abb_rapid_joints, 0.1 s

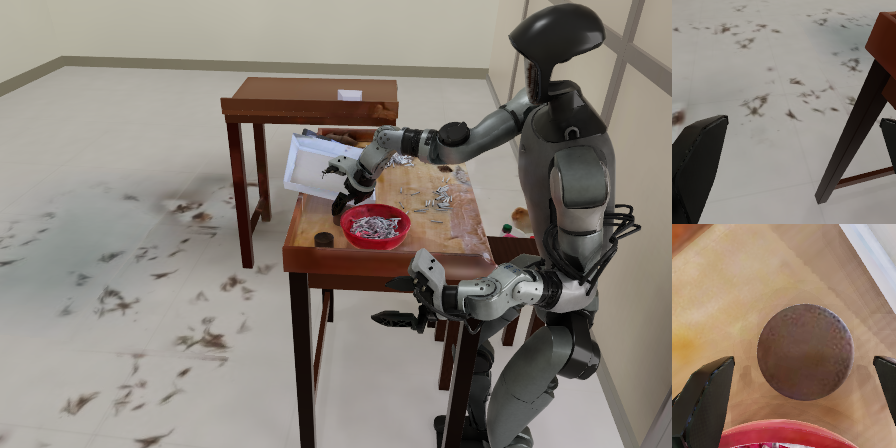R joints -94 13 -87 38 -43 57 -22, 402 -150 44, 40 -25 -88, -58 -81 -3, 71. L joints -4 7 32 -30 -1 37 -44, 289 223 82, 93 -22 -30, -23 -97 3, 82. Camera 272 914 671, 12 -84 -53, -99 -14 -1
T_ROB_R: MoveAbsJ [-94.4,12.7,-86.8,38.4,-43.2,57.5,-22.5], vmax, fine, tool0;
T_ROB_R: g_MoveTo 71.3;
T_ROB_L: MoveAbsJ [-4.4,7.4,31.8,-29.8,-0.7,36.7,-43.9], vmax, fine, tool0;
T_ROB_L: g_MoveTo 81.8;

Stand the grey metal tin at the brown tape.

T_ROB_R: MoveAbsJ [-93.3,8.9,-86.8,48.0,-41.3,50.8,-25.0], vmax, fine, tool0;
T_ROB_R: g_MoveTo 70.7;
